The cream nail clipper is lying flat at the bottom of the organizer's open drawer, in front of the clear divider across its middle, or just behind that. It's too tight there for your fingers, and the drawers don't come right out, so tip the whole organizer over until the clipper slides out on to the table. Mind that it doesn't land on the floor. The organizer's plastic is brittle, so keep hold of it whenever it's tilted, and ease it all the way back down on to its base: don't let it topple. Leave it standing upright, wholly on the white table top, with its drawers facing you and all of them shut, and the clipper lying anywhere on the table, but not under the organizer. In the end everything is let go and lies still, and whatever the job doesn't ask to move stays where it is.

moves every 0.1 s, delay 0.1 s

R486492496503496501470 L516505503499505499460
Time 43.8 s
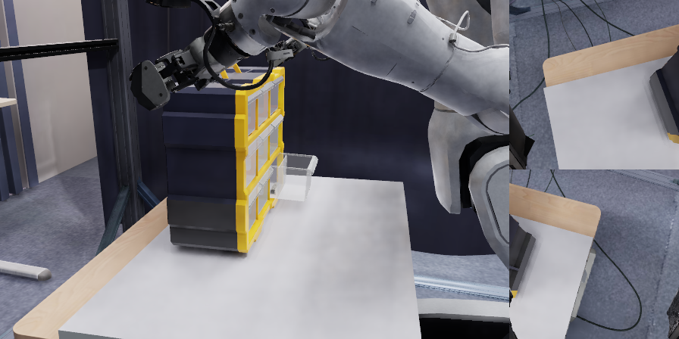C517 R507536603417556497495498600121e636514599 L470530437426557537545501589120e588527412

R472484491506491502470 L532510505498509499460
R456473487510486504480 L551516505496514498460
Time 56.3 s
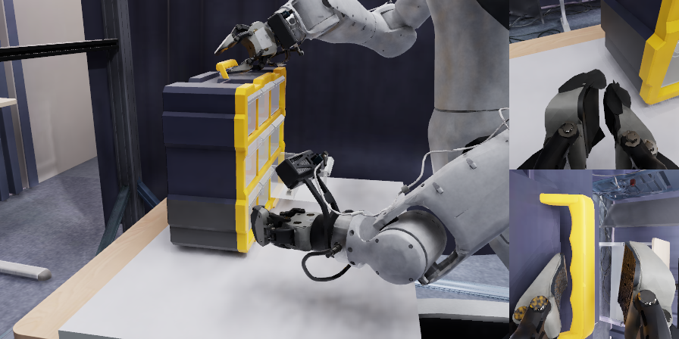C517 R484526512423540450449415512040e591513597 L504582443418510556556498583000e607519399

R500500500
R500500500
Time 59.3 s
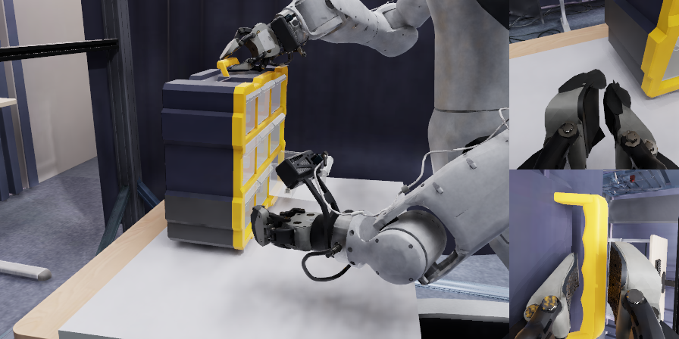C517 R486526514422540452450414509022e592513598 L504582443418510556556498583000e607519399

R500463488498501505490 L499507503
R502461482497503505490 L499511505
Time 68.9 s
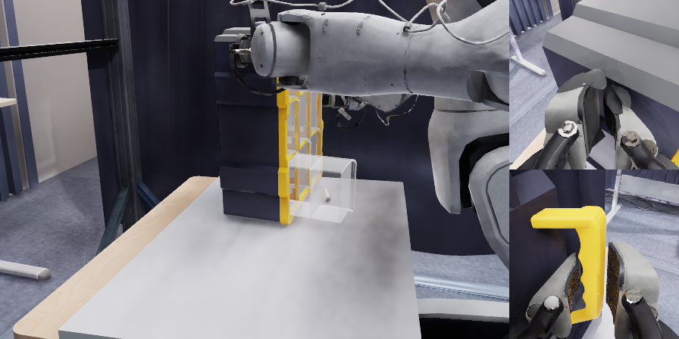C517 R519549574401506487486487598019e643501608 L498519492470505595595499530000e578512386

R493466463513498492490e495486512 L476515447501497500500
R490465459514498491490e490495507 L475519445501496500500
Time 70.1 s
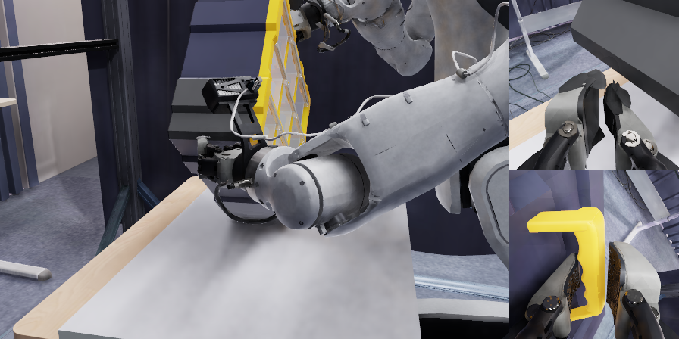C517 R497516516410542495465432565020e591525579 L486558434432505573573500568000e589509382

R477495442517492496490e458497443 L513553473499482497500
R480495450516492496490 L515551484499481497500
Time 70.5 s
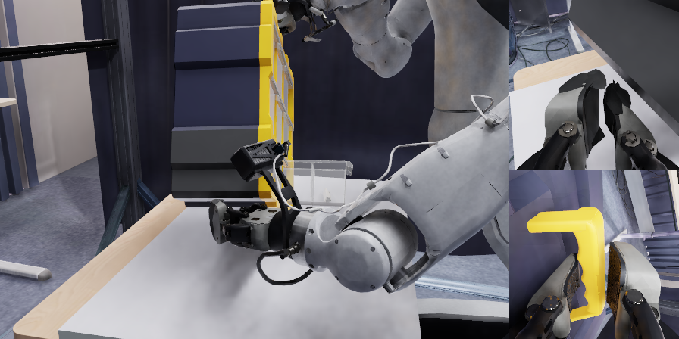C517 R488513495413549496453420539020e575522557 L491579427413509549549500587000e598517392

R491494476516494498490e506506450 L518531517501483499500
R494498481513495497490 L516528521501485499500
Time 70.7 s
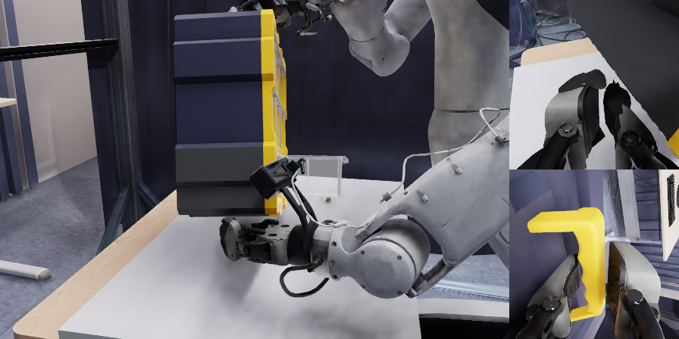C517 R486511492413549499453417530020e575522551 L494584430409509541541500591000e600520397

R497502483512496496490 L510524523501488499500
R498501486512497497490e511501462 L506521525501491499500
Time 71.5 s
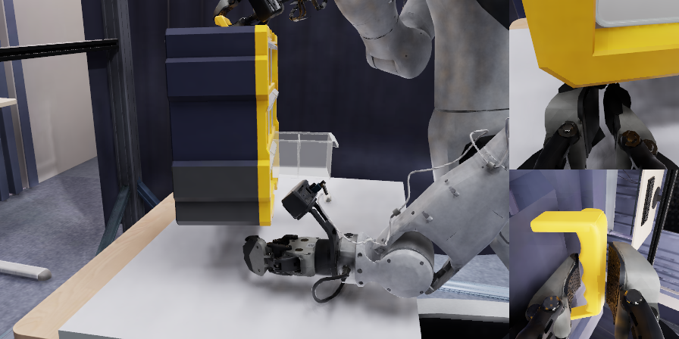C517 R484508487413549507451413510020e580522533 L504595441405508529529499596000e605525410

R502502496504499502490 L546500502
R502502496 L542496508
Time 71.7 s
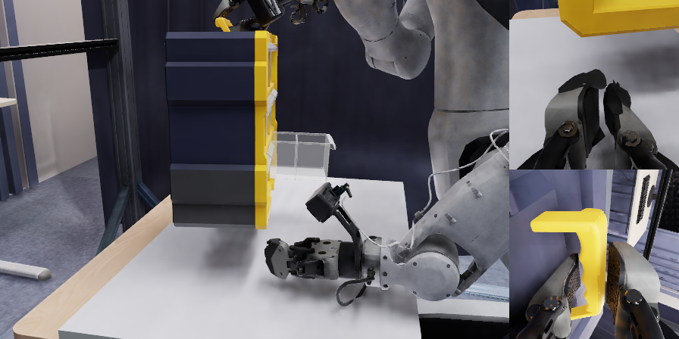C517 R484508487413548508453412509020e579522533 L513596441405509529529500596000e610523409

R502502496e506502494 L530494513
R502502497e507502493 L520496514
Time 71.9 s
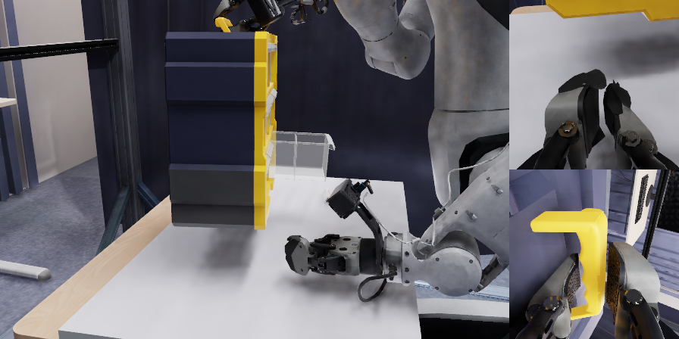C517 R484508487412547508453412508020e580523533 L521594444405509529529499596000e615521409

R503504497 L509497509
R502502496 L503499503
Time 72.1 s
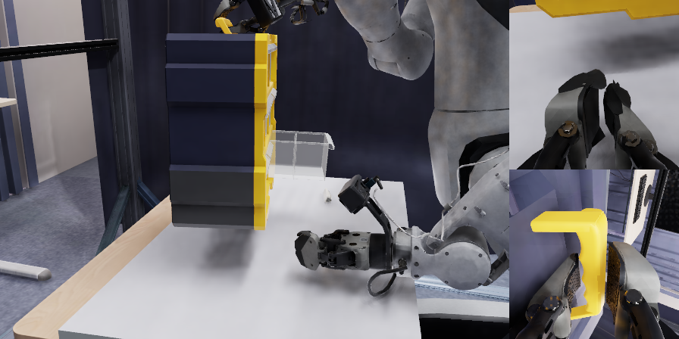C517 R485508487412547508453412507020e581523532 L522594446405509529529499596000e617521409

R501501497
hold
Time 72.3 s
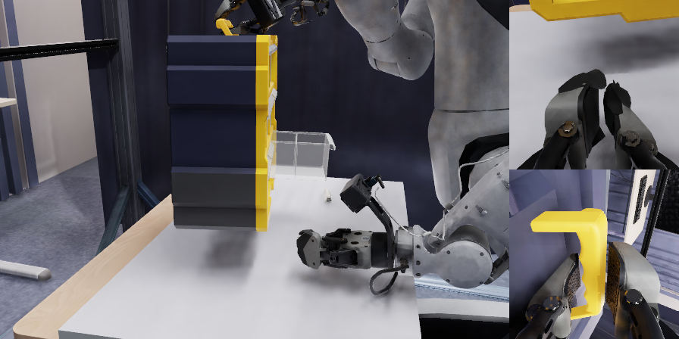C517 R485509486412548508453412507020e581523532 L522594446405509529529499596000e617521409

hold
hold
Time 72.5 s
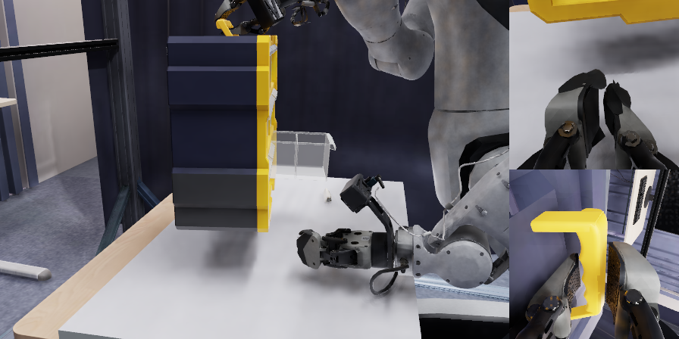C517 R485509486412547508453412507020e581523532 L522594446405509529529499596000e617521409

hold
hold
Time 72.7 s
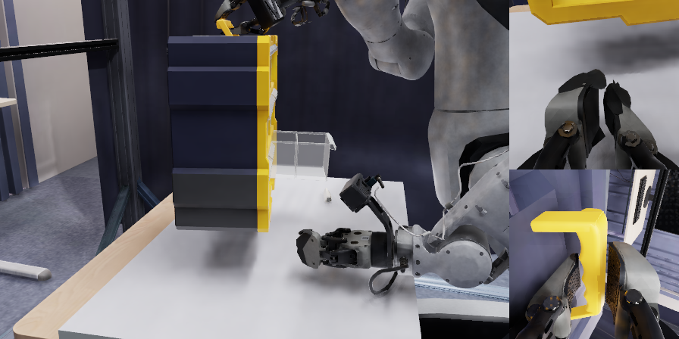C517 R485509486412547508453412507020e581523532 L522594446405509529529499596000e617521409

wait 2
R500505500 L509498509499504499500
R499510499 L517497518499508499500
R497519498 L527496529499512498500
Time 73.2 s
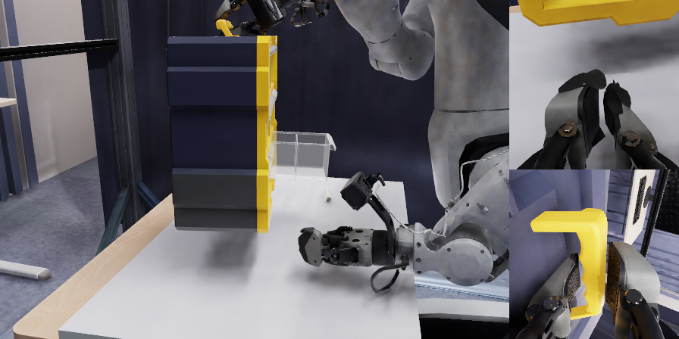C517 R485510486412547508453412507020e581523532 L525593449406510534534500594000e618520408

R496525498502500500490 L532495535499514498500
R496528498 L535494538499515498500
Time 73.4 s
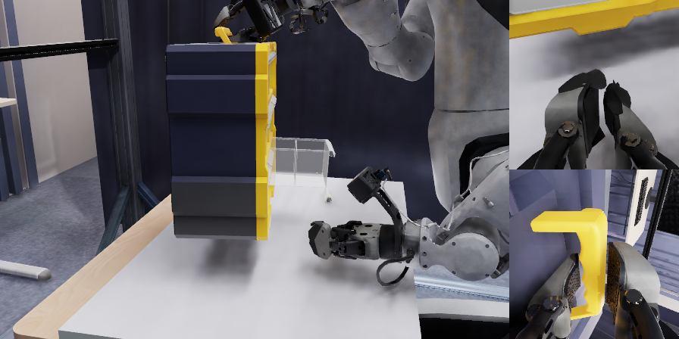C517 R483516485412547508453412506020e582524534 L533592458412512545546500589000e620517405

R497527499503500500490 L535494538498515497500
R497523499e507504500 L532495540498515497500
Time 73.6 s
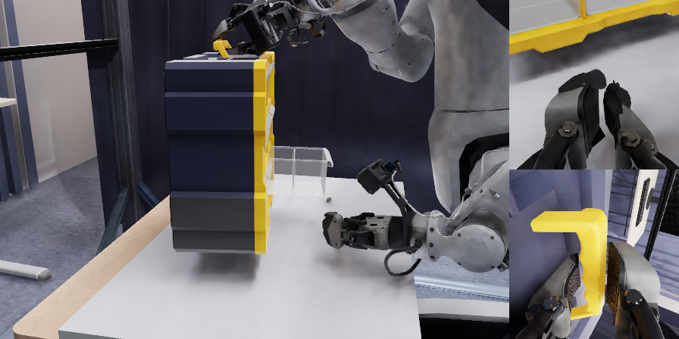C517 R483521484412547509453412505020e582525535 L540591466417515554555501583000e622516403

R498520499e508504498 L529495542499515498500
R499517500 L522496545500514498500
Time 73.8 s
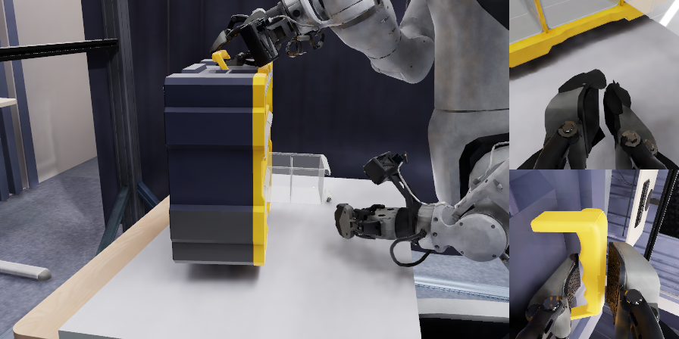C517 R482524484412547509453412504020e583525535 L544590472422517561562501579000e622515402

R500513500 L517498547499513498500
R500510502 L510498550499512499500
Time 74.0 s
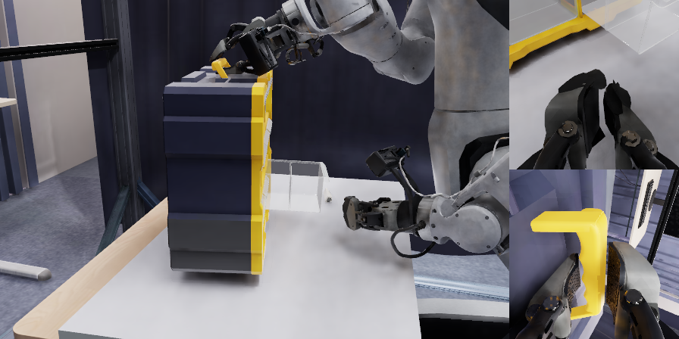C517 R482527483412547508453412505020e584525535 L548591481429519568569501572000e621516403

R500509503 L506499551500511499500
R500507502 L504499552501511499500
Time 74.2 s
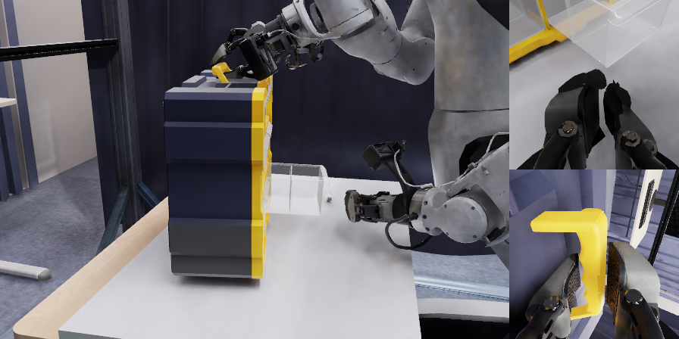C517 R482529484412547509453412504020e584526536 L550591494436520574576500565000e618518405

R500506501e506502497 L504500551500511499500
R500504501e506502496 L503501541499508499500
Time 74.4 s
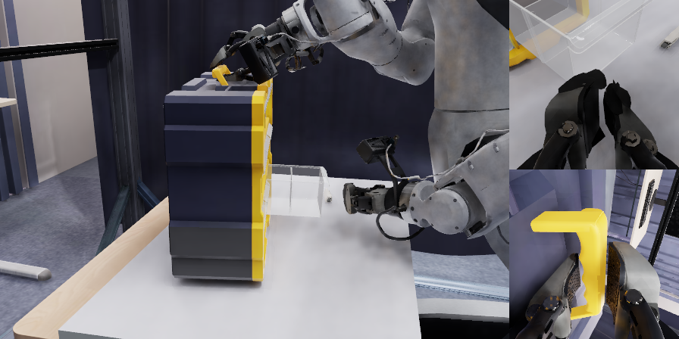C517 R482529484412546509454411504020e585526535 L551591501441521578580500560000e617520407

R500504502 L502500531500506500500
R500504502 L502500516500503500500
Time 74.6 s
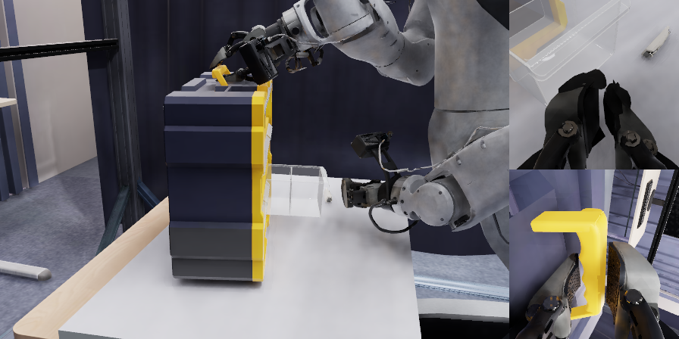C517 R482529484412546509454411504020e586526535 L551591508445522580582500557000e615522410

R501504501 L500500505
R501504501
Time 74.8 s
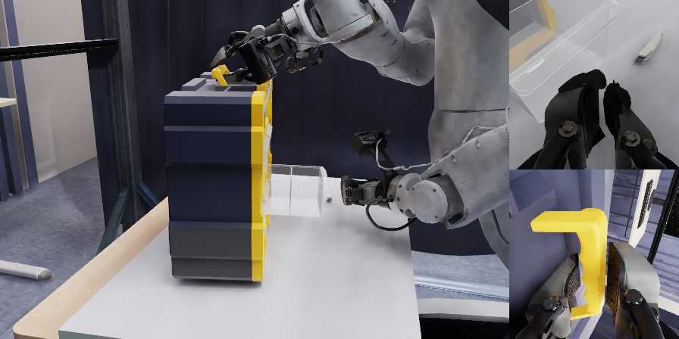C517 R482529484412546509454411504020e586526535 L551591509445522581582500557000e614522410

R501504501
R500504501
R500504501
R501504501
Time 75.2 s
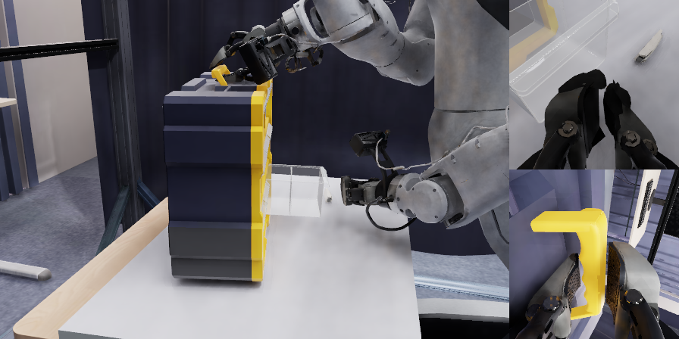C517 R482529484412546509454411505020e586526535 L551591509445522581583500557000e614522410

R501503501
R501503501
R501503501
R500503501
R500501501501501502514 L492500502
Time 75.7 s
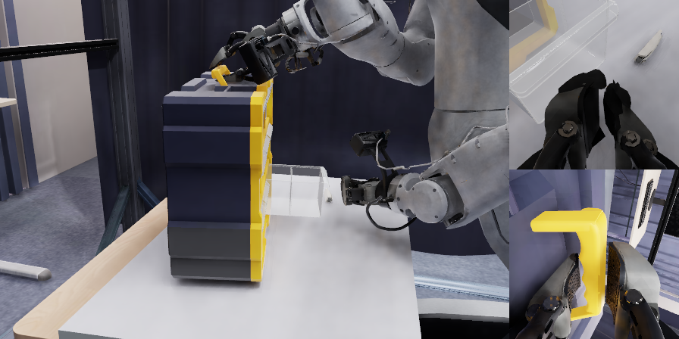C517 R482529484412546509454411505020e586526535 L551591509445522581583500556000e614522410

R500498501501501503514 L484500503500499500500
R500497501502500503511 L474500503500497500500
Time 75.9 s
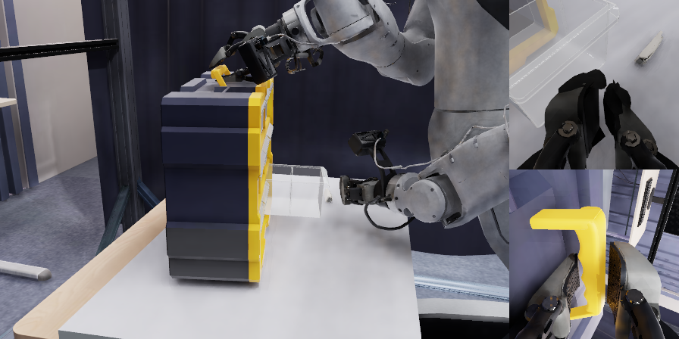C517 R482528484411544510457410506030e586526535 L549591510445522580582500557000e613523411

R500500500501499502500 L469501503500497500500
R500502500 L466500503500497500500
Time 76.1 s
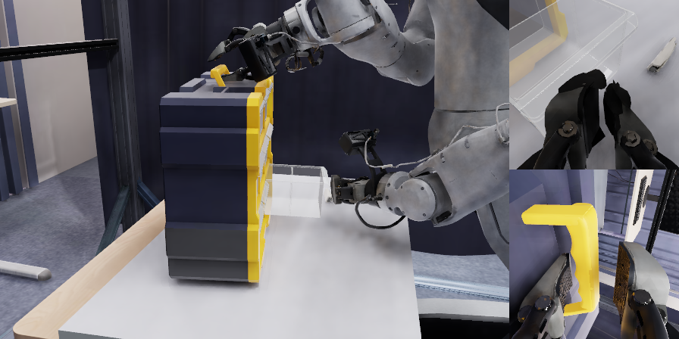C517 R482527484410542510458409506033e586526535 L543591511443522579581499558000e611524413

R501502500 L465500503500496500500
R503502500 L465500503500496500500
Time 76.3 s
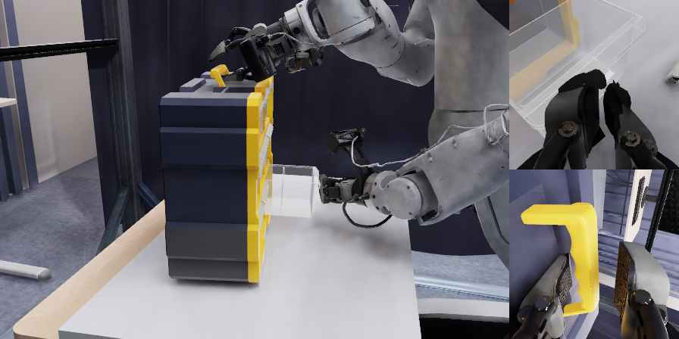C517 R482527484410542510459409506033e586527536 L536591511441522578580499560000e608526415

R504502500 L465501503500496501500
R505502500 L464501503500496501500
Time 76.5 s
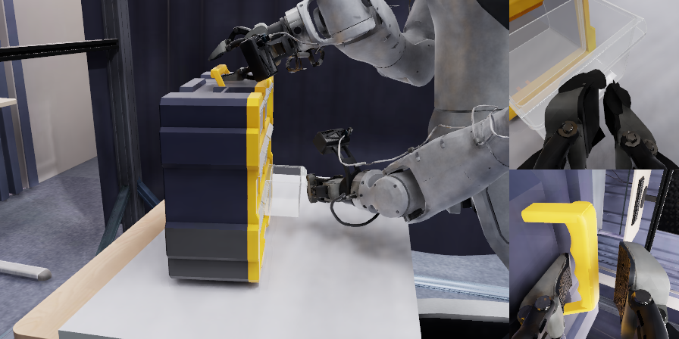C517 R483527484410541510459409506033e586527536 L528591513439522576578499563000e604528418

R506503499e508503496 L465500503500497500500
R505504499e509503496 L469500503500497500500
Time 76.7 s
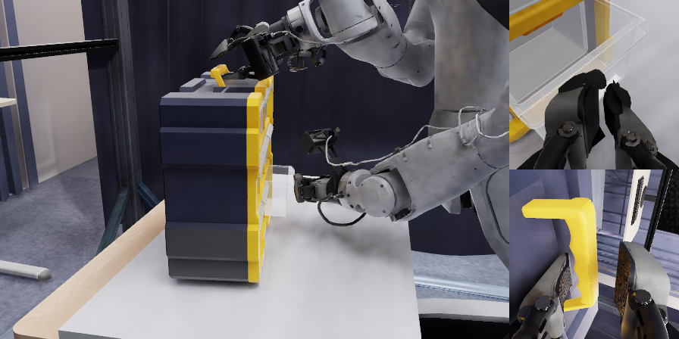C517 R484526484409541510460409505033e587527535 L523591513438522575577499564000e602528420

R505505499 L473500502
R503505500 L480501501
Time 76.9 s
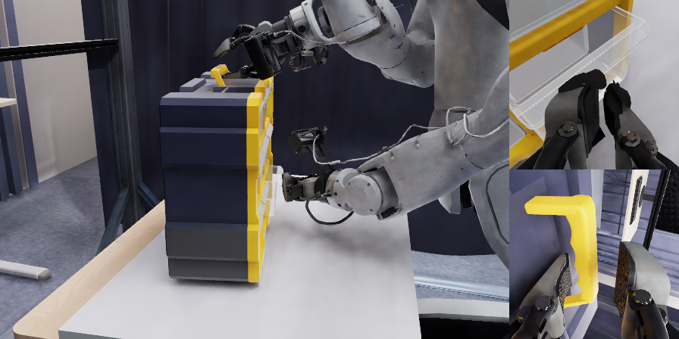C517 R484526484409541510459409506033e588528535 L518591514437521574576499565000e599529421

R501505500 L484500499
R501506500 L489501499
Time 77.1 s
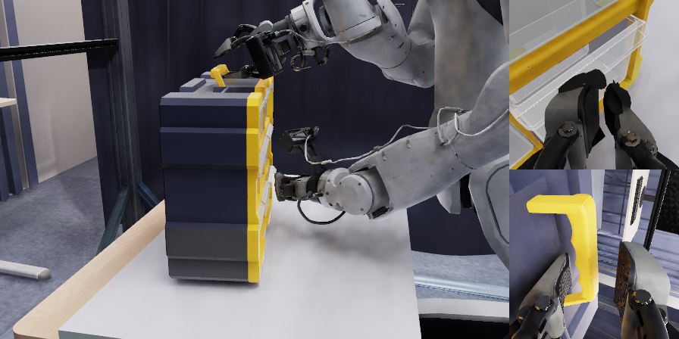C517 R485526484409541509459409506033e589528535 L514591514437521574576499565000e597530422

R501506500 L492501499
R501505500 L494501499
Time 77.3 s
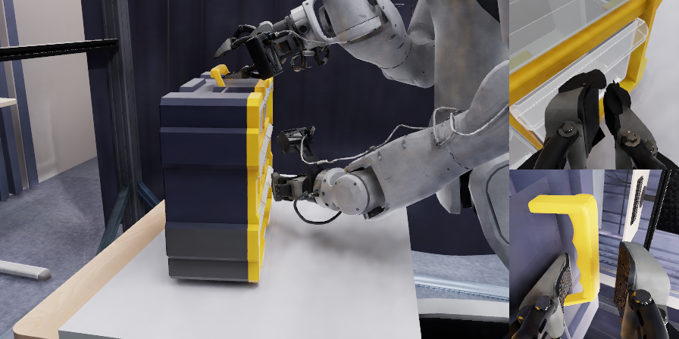C517 R485526484409541510459409505033e589528535 L514591514437522575576499565000e596530423

R500503500 L495500498
L496500498
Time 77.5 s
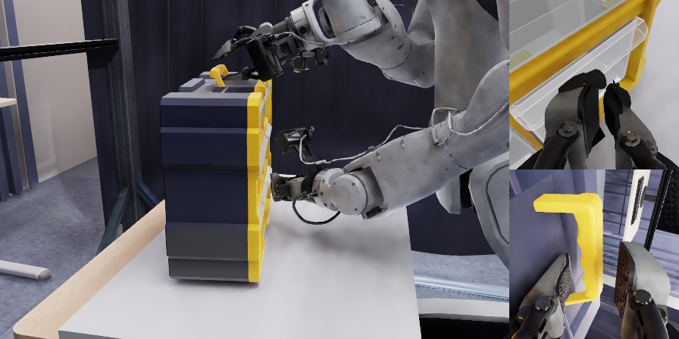C517 R485527484410542510459409505033e589528535 L514591515437522575576499565000e596530423

L496500498
L496500498
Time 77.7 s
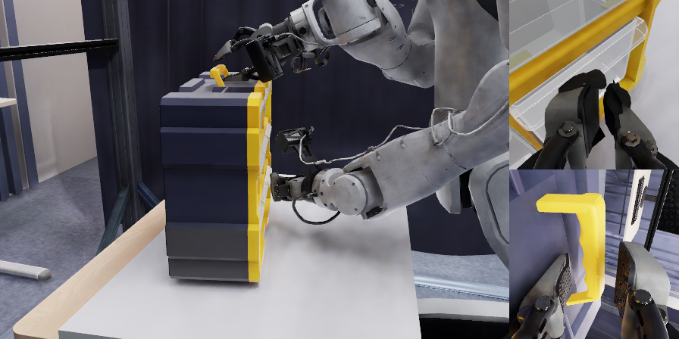C517 R485527484410542510458409505033e589528535 L513591515437521574576499565000e596530423

L496500498
L497500498
L498500498
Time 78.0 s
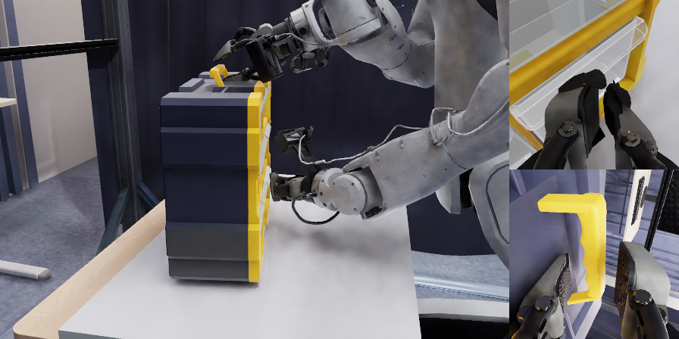C517 R485527484410542510458409505033e589528535 L513591514437521574576499565000e596530423

L498500498
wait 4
R503500500500499501500 L502500499
R506499500499498501500 L505500499
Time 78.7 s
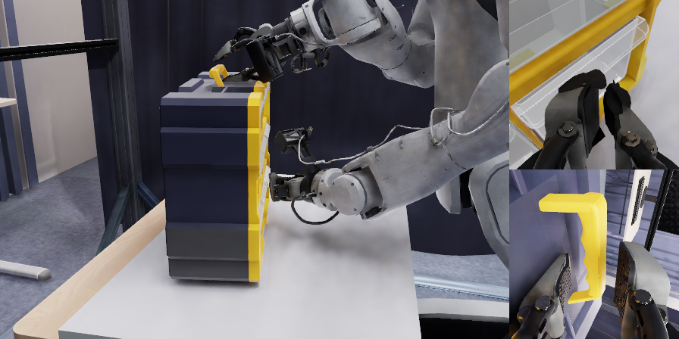C517 R485527484409541509459409504033e589528536 L513591514436521574576499566000e596530423

R506499500 L507500499
R506498499499498500500 L509500500
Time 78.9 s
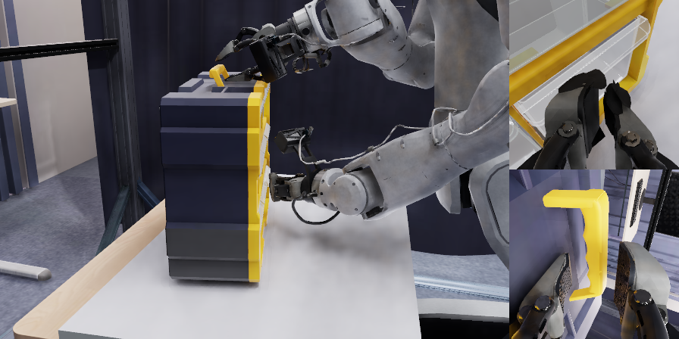C517 R486527484409541508459409505033e590529536 L513591514436521573575500566000e597530423

R507498499499497500500 L511501500
R507498500499497500500 L511501501
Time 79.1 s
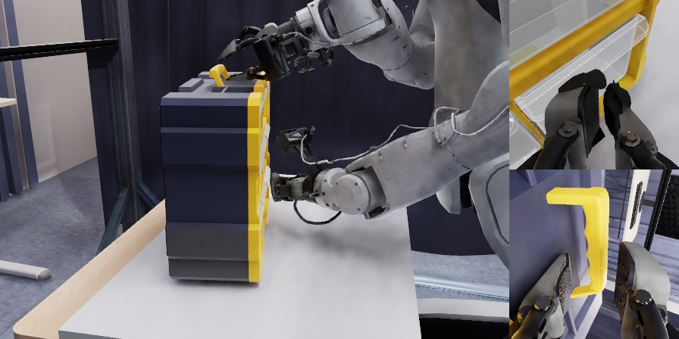C517 R488526483409541505459409504033e591529538 L514591513435521573575500566000e598530422

R507499499499498500500 L511501502
R507498499498498500500e509504501 L511500502
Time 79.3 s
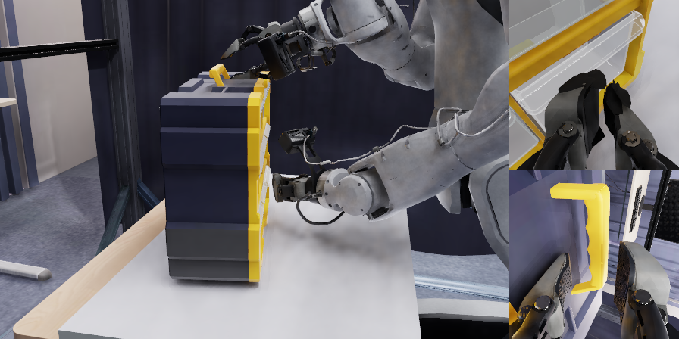C517 R489526483409541503459409504033e592530538 L516591513435521573575500566000e598529422

R507498499498497500500 L511501501
R506498501 L512501501
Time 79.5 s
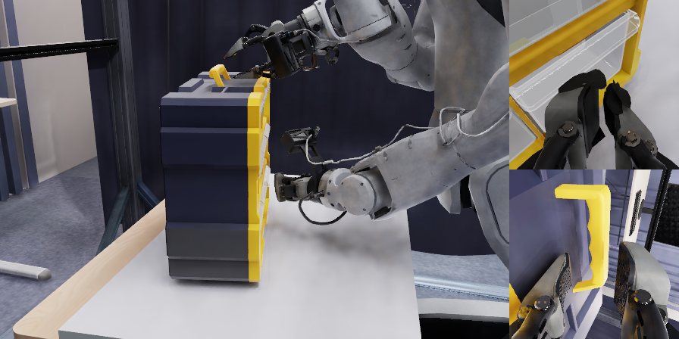C517 R490526483409541501459409504033e593530539 L517591513435521573575500566000e599529421

R506497501499498499500 L512501501
R506497500 L512500502
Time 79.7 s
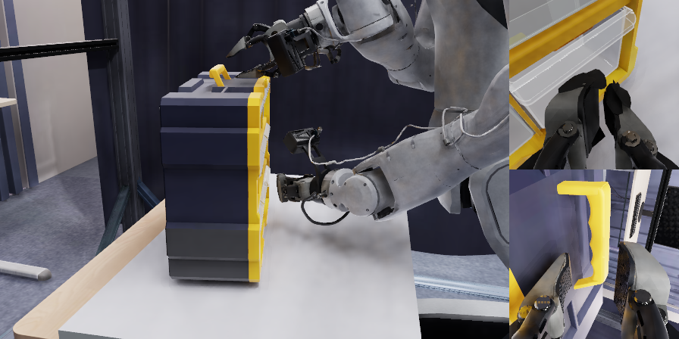C517 R491525483409542500458409503033e594531539 L518591513435521573575500566000e600529421

R505496501498498499500 L511500502
R505496501498498498500 L511501502
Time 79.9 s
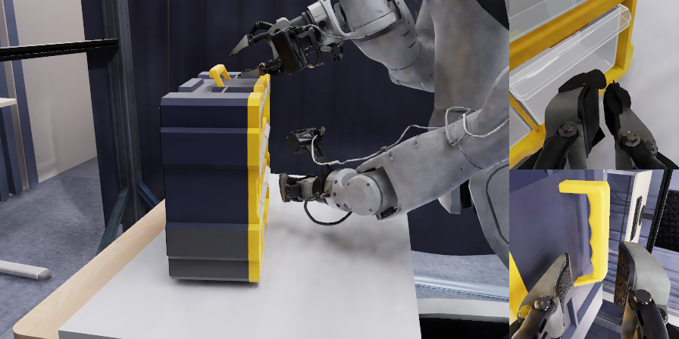C517 R492525482410543498457410504033e594531540 L519591513435521573575500566000e601529421

R504495502498499498500 L511501501
R504495502499500497500 L512501501
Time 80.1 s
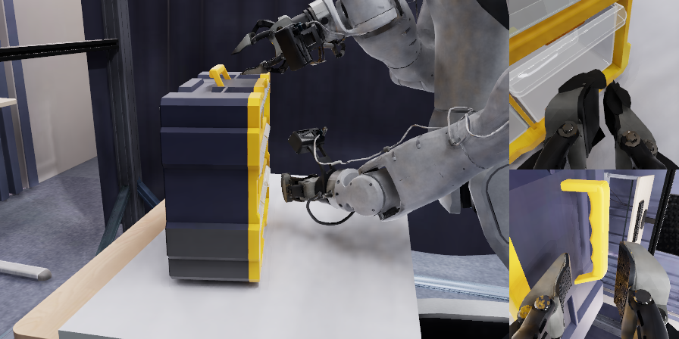C517 R493524482410544496456410504033e595531539 L520591513435521573575500566000e601529421

R503493501499500496500 L512500501
R502492500498500496500 L512501502
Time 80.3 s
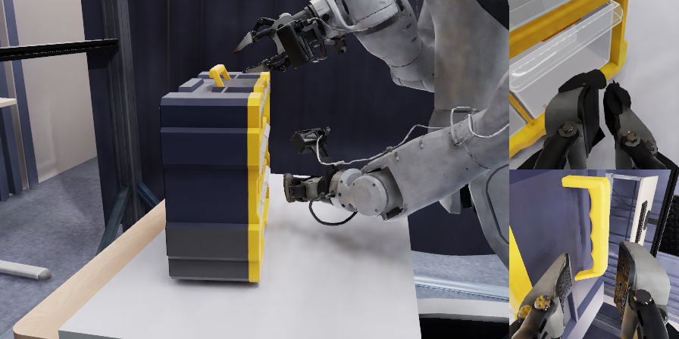C517 R494523482412547496453412503033e595531538 L522591513435521573575500566000e602529420

R501494501 L509501502
R500497501 L506500502
